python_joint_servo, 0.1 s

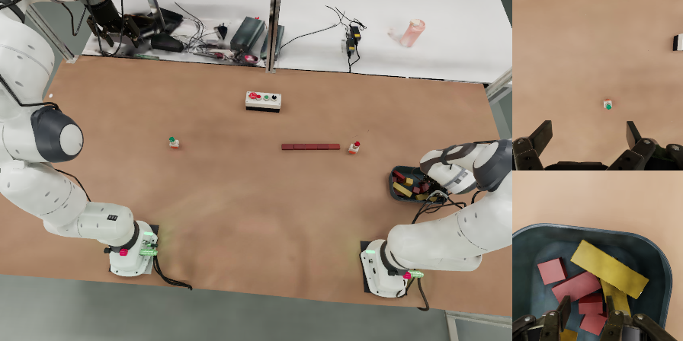R joints -8 8 -24 -158 10 164 44, 320 -744 30, -2 -2 -100, -100 -10 2, 47. L joints -1 6 -1 -80 -3 86 1, 584 515 483, 0 -8 -100, -3 -100 8, 88. Camera -141 14 1178, 39 1 -92, 8 -100 2
right.servo_j([-0.138, 0.132, -0.423, -2.756, 0.168, 2.866, 0.774])
right.gripper.move(0.047)
left.servo_j([-0.019, 0.110, -0.009, -1.399, -0.053, 1.497, 0.024])
left.gripper.move(0.088)

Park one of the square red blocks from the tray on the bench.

right.servo_j([-0.159, 0.126, -0.404, -2.763, 0.210, 2.867, 0.730])
